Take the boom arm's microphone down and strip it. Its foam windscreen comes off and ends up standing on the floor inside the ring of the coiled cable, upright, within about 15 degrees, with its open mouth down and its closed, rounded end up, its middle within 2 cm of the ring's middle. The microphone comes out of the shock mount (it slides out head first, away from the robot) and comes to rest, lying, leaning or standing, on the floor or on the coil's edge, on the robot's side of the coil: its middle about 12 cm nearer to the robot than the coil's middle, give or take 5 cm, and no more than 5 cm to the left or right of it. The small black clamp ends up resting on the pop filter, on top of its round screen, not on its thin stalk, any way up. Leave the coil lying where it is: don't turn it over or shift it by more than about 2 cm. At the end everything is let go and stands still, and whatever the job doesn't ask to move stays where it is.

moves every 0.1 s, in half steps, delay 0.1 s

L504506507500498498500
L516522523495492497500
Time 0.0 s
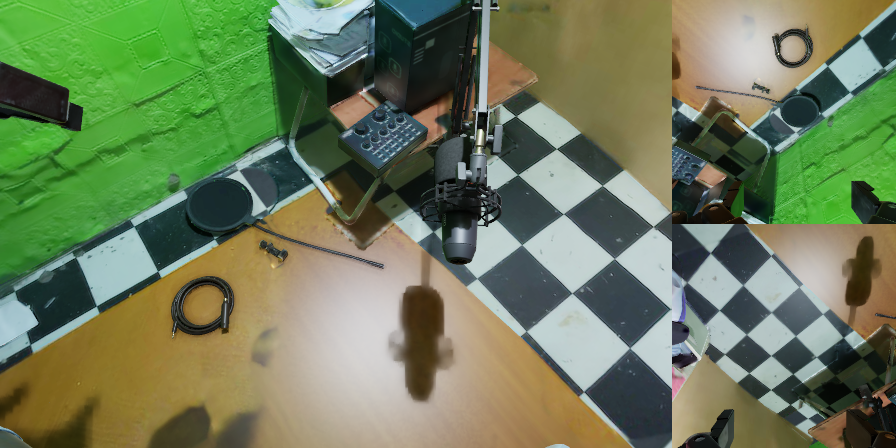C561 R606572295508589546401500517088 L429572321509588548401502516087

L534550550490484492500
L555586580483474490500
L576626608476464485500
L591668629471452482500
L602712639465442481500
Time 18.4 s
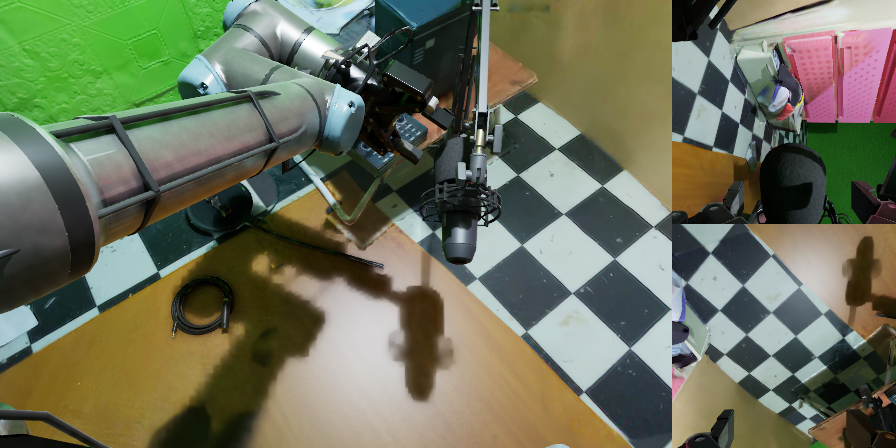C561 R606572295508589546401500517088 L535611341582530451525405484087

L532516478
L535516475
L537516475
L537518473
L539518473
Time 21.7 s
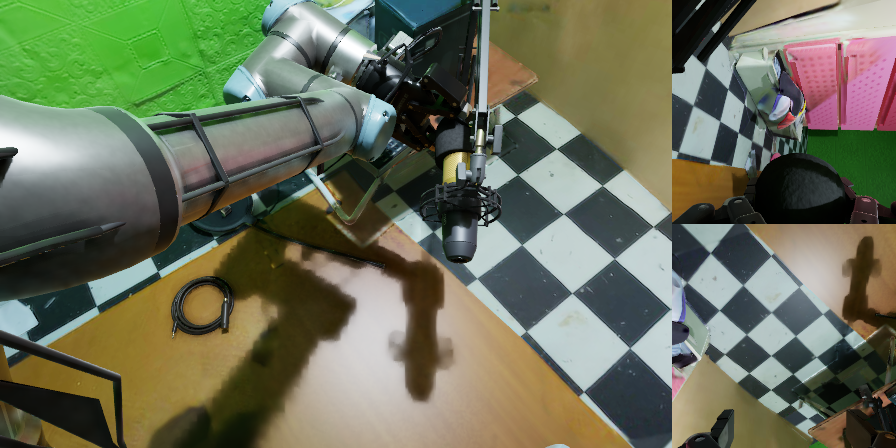C561 R606572295508589546401500517088 L545614347582530451525404485064

L507488550
L507488550
L491480539
L474472531
L442454524
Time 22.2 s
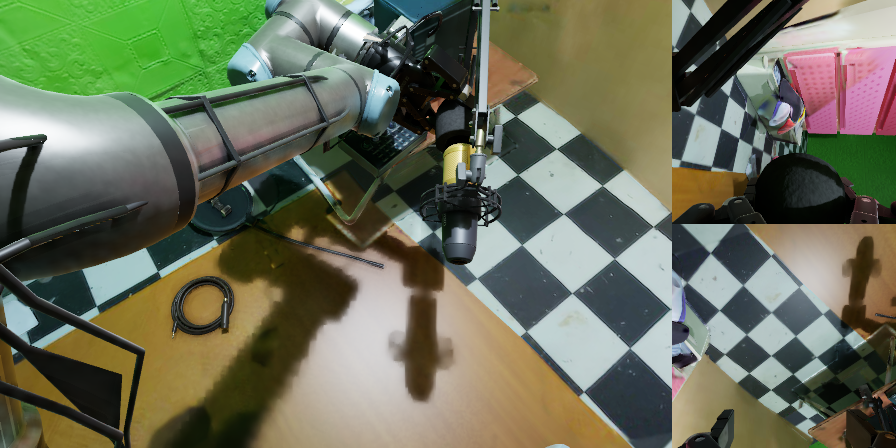C561 R606572295508589546401500517088 L545613354582530451525404485064

L414438520
L409428505512508497490
L409428488522516497490
L416430474532524497490
L422434465536528496490
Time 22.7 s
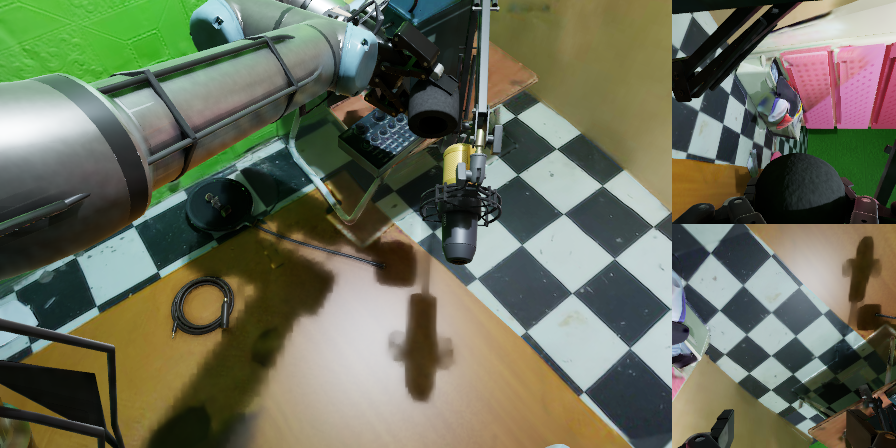C561 R606572295508589546401500517088 L533605355580532449524405479064

L425436460540530495490
L426436458540532495490
L426436458542532494490
L428438455542532494490
L445450466532524497490
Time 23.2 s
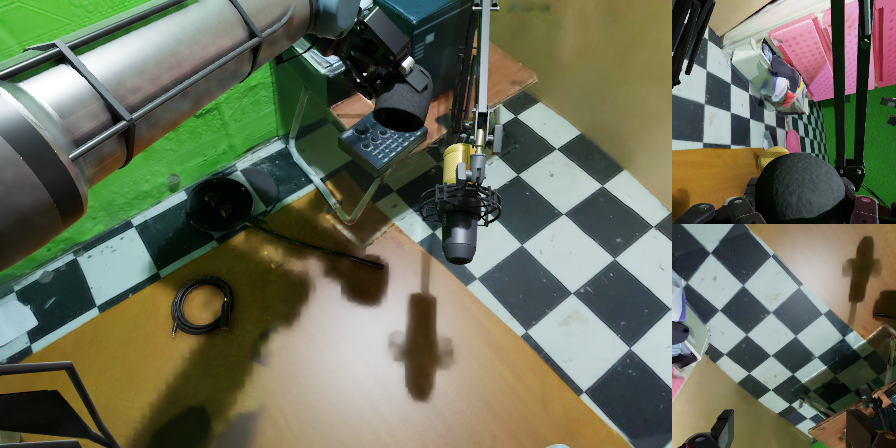C561 R606572295508589546401500517088 L522596349572541444517411457064

L462464478522516497490
L478478487514510499490
L490486494508506498490
L495490497
L500492500
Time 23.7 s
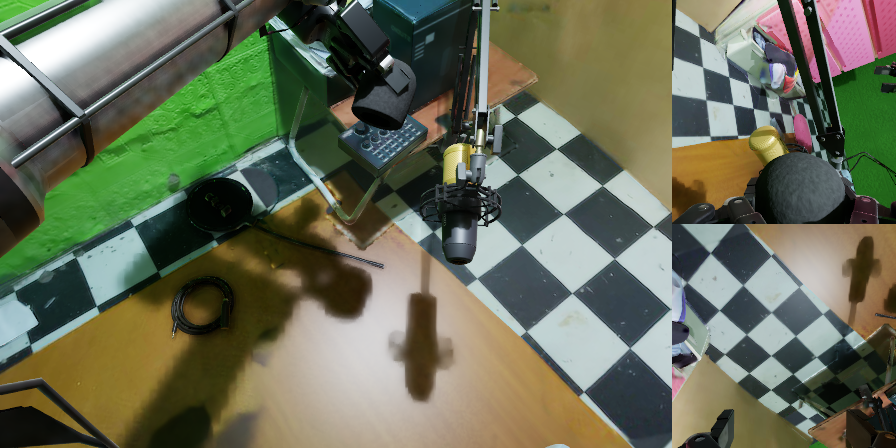C561 R606572295508589546401500517088 L517593346569545443513416448064

L500492500
L500492502
L500494502
L500494502
L500496502
L502496500
L502496500
L502496500
L502496500
L502496500
L502496500
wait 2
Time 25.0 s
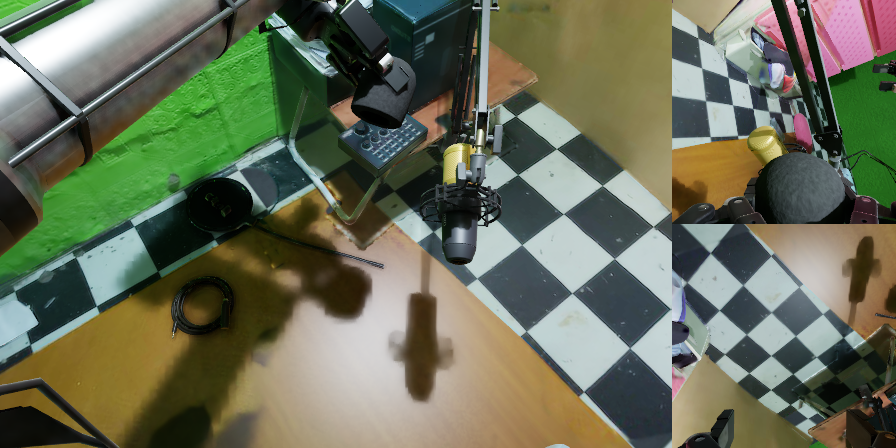C561 R606572295508589546401500517088 L518592346569546443512416447064

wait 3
L498502500
L494512501502502500490
L488526503506506499490
L478546503510510498490
L468568505514516499490
L458588504518520498490
L449604504522526497490
L439620502525532494490
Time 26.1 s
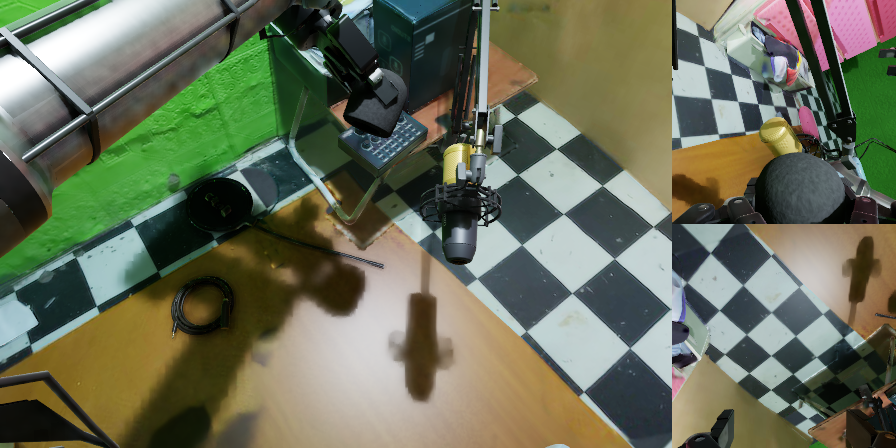C561 R606572295508589546401500517088 L514600347565549442507420440064

L430634498527538492490
L419644496529542491490
L409654490530548489490
L398660487530552487490
L389664481529558483490
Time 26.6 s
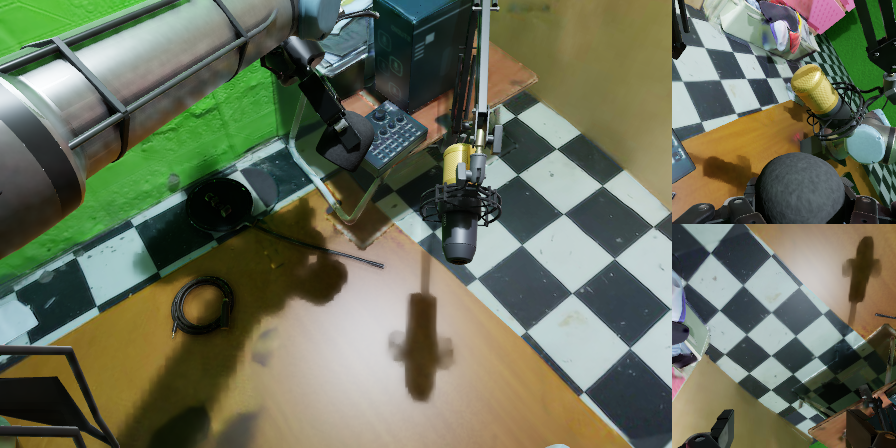C561 R606572295508589546401500517088 L502620347555555437489430429064

L381666474527562482490
L373664468524566478490
L368662463521570475490
L362658456516572472490
L357654451514574470490
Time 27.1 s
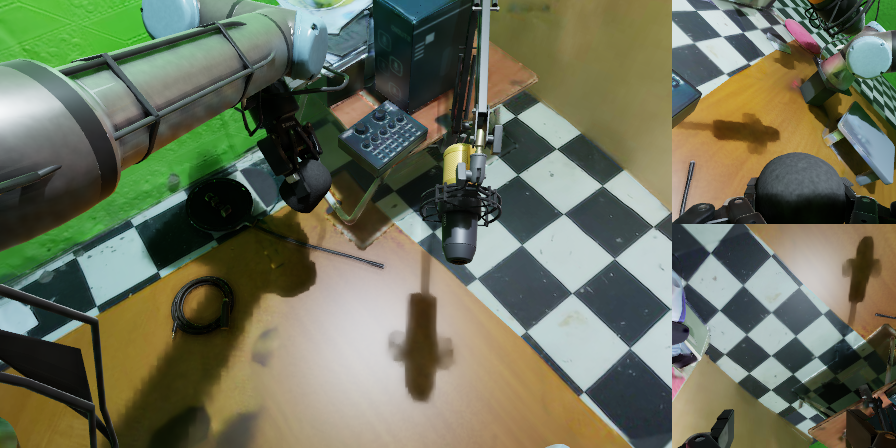C561 R606572295508589546401500517088 L484644343538560430458444429064

L354648446509576467490
L351640442504576464490
L352632438501576461490
L354622435497574460490
L355612433492572459490
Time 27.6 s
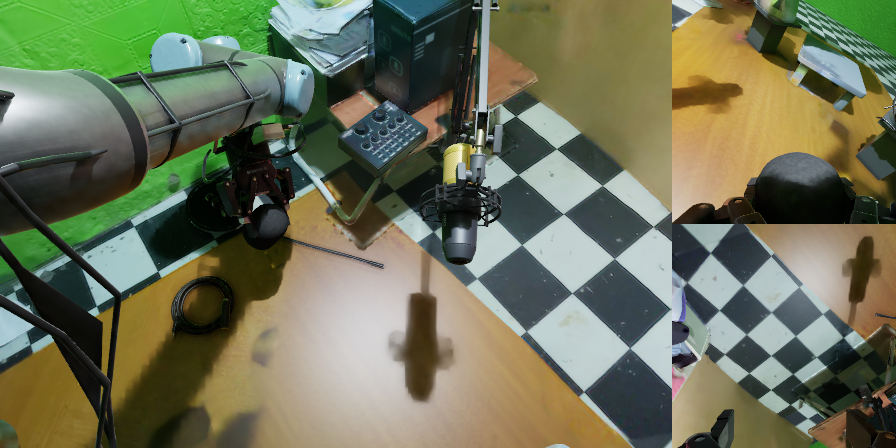C561 R606572295508589546401500517088 L463665335519558421424457451064

L359602434490568457490
L366592435486566456490
L372582435484562457490
L379574438482558457490
L387564440482554459490
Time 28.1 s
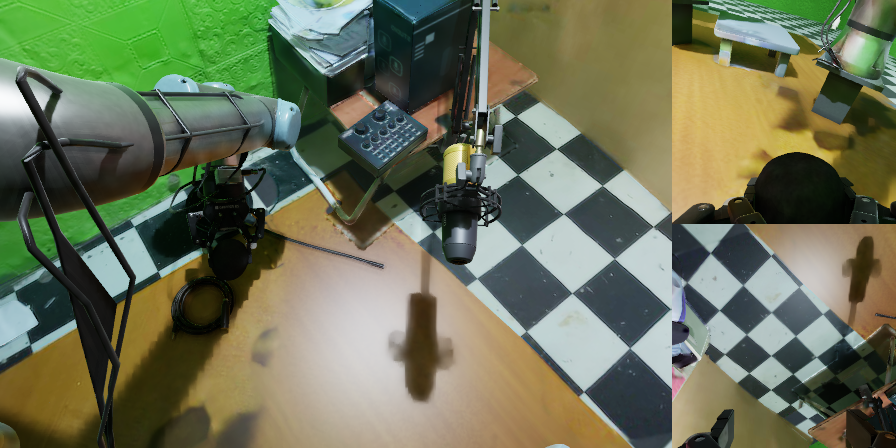C561 R606572295508589546401500517088 L443679325502551414405475483064

L397556444481548461490
L408548449482542465490
L420540455483536469490
L434532462484530475490
L446524469487524478490
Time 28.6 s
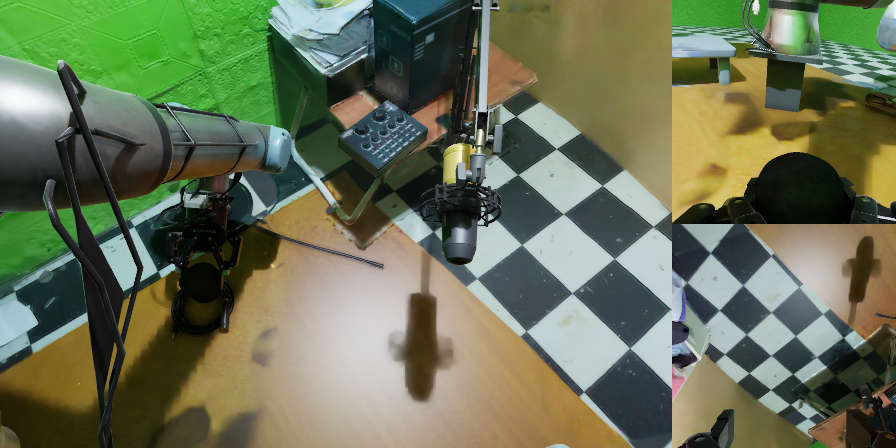C561 R606572295508589546401500517088 L429687318491544411400493507064

L462518476491516486490
L474512484494510491490
L485508489495506495490
L490506492
L495504495
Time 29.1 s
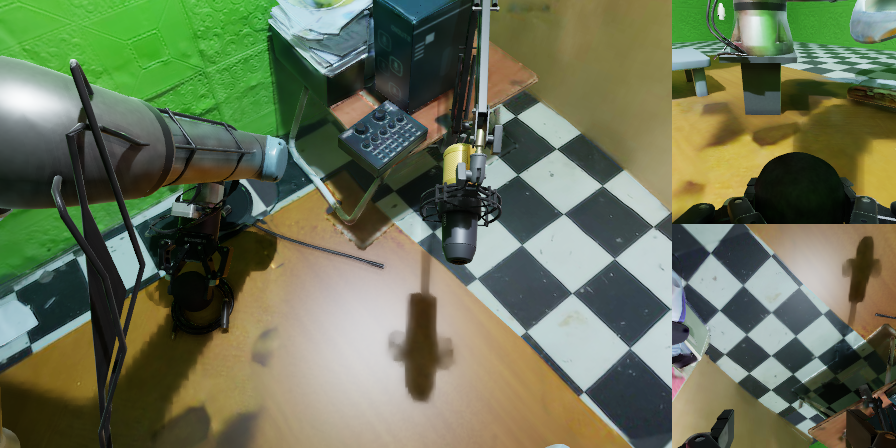C561 R606572295508589546401500517088 L425689316487541410401499514064

L495502495
L497502497
L497502497
L497502497
hold
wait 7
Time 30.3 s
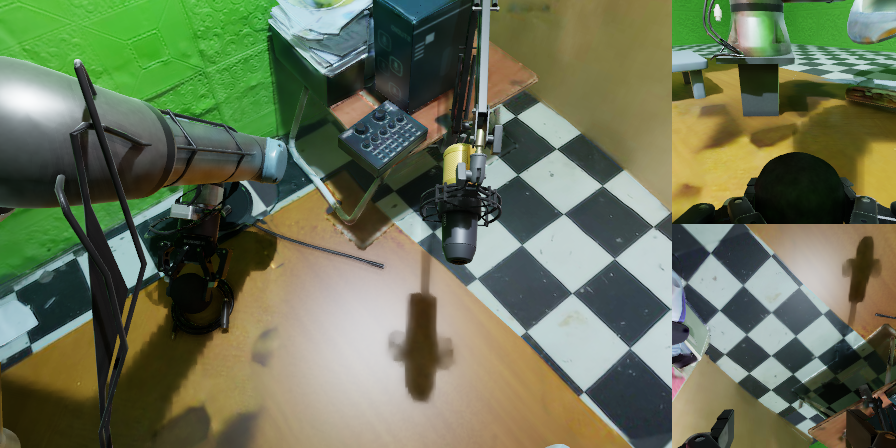C561 R606572295508589546401500517088 L424689315487540409401500514064

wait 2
L500510502
L500522500
L500534500
L500542500
L500548502
L500550502
L500546502
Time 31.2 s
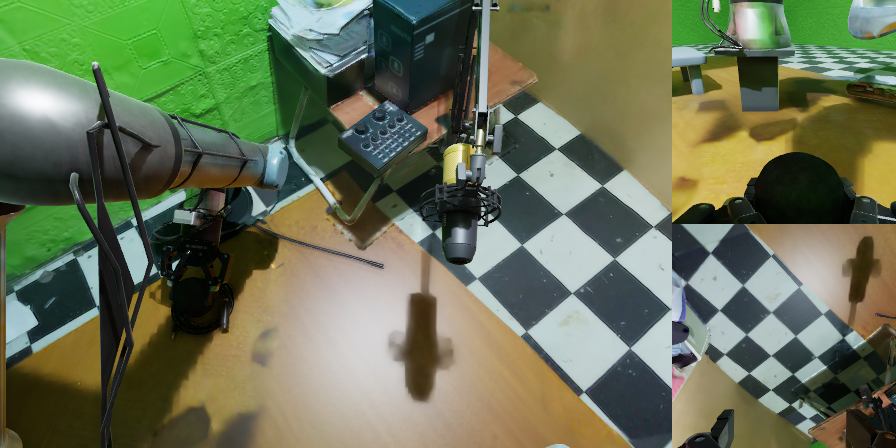C561 R606572295508589546401500517088 L424695315487540409401500514064

L500534502
L500522502
L500512502502500500524
L500506502502500500524
L500504502502500500524
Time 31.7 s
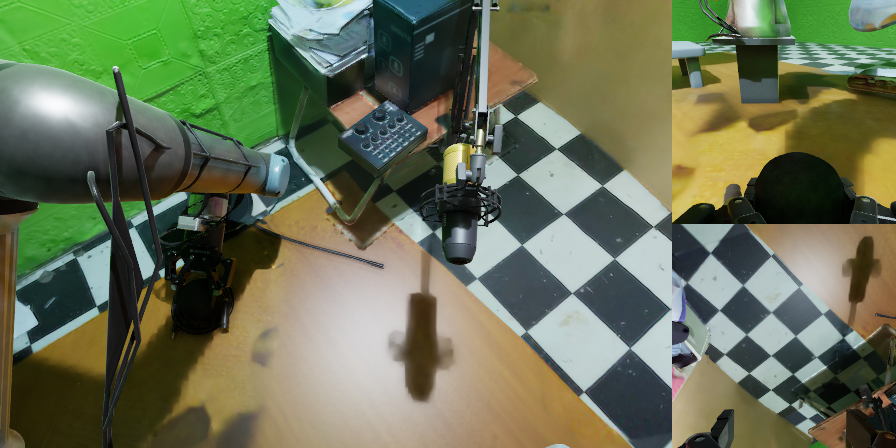C561 R606572295508589546401500517088 L424699315487540409401500514064

L500502502500500500524
L500500500500500500524
L500498500500500500510
hold
hold
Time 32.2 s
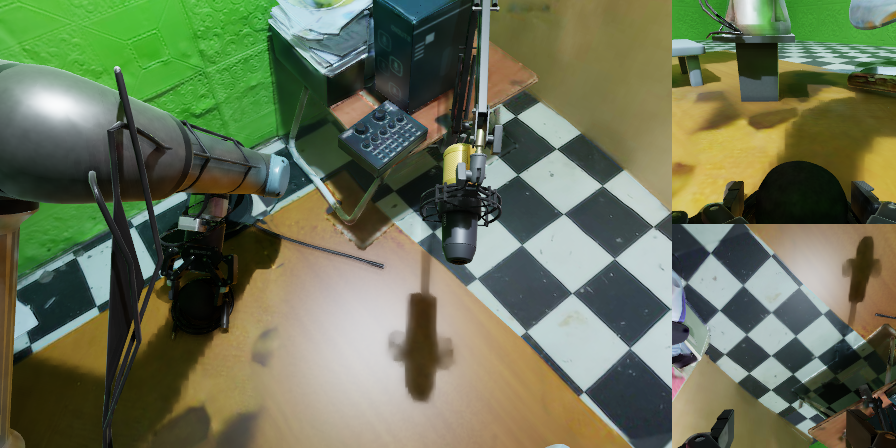C561 R606572295508589546401500517088 L424699315487541410401500514087

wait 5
L500472500
L500446500
L500420500
L500404500
L500422500
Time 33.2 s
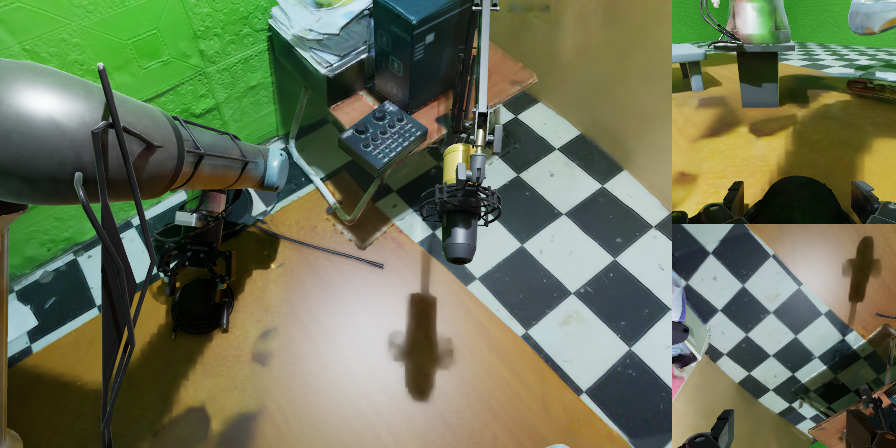C561 R606572295508589546401500517088 L424692315487541410401500514087

L500446500
L500470500
L500486498
L500494498
L500502500
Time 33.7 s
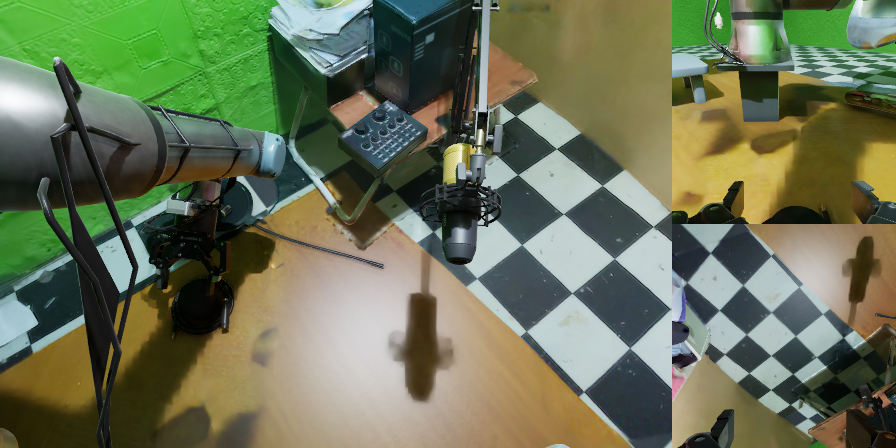C561 R606572295508589546401500517088 L424685315487541410401500514087

L500504500
L500508500
L500508500
L500508500
L500508500
L500508500
L500508500
L500508500
L500506500
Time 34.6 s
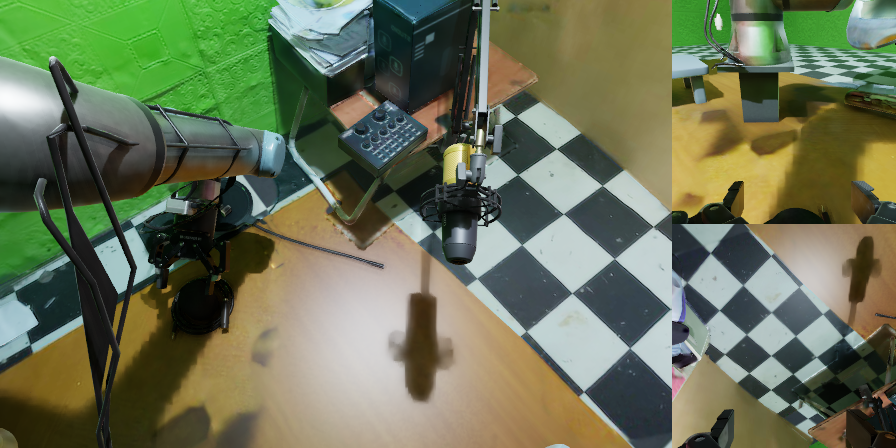C561 R606572295508589546401500517088 L424685315487541410401500514087

L500504500
hold
hold
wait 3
L519484504507488511500
L539472507513478520500
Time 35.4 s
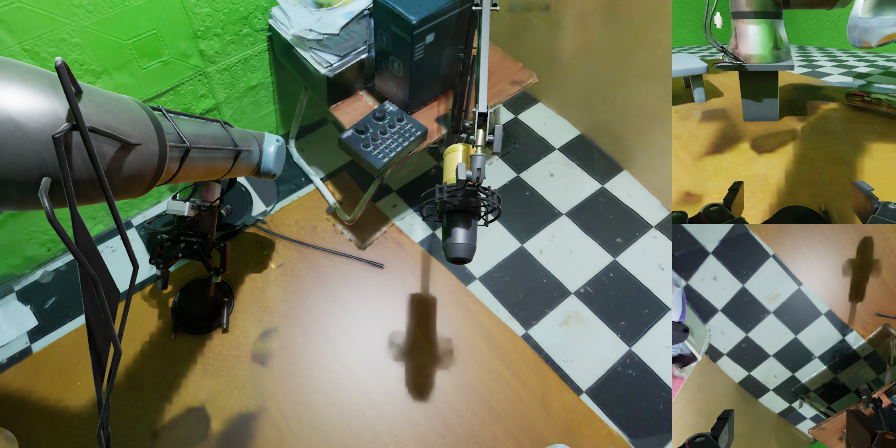C561 R606572295508589546401500517088 L424685315487541410401500514087

L558458513517466529500
L571450514520460534500
L580446516521456538500
L582444516522452540500
L584442517519450539500
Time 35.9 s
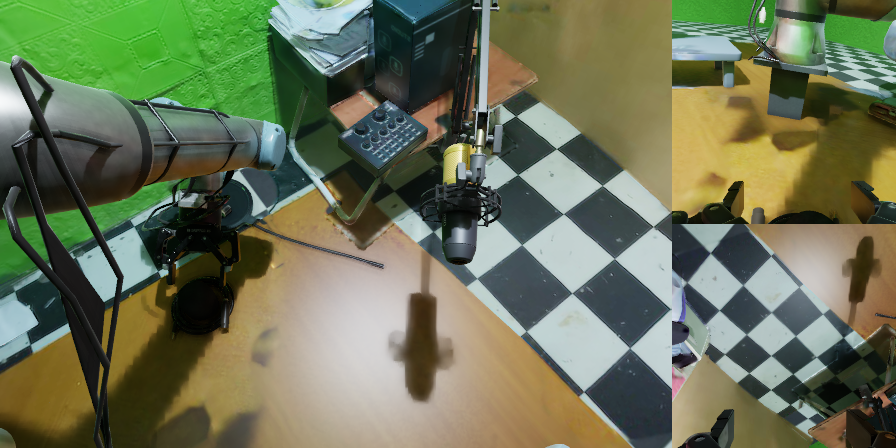C561 R606572295508589546401500517088 L433679317496548412402483495087

L586440517519448539500
L588438517517446537500
L588438517514446536500
L588438518512444534500
L590436518510442535500
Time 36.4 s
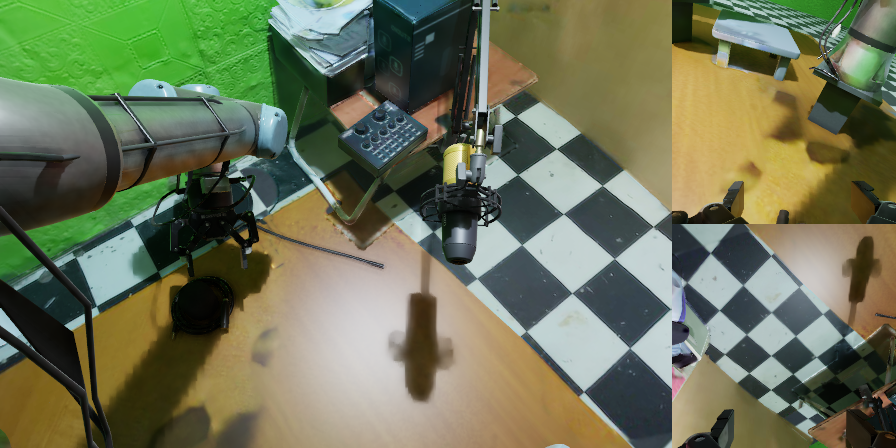C561 R606572295508589546401500517088 L446670320509556418412466466087

L590436518508442533500
L592436518505440532500
L593434520503440530500
L595434519500440529500
L595432519498438525500
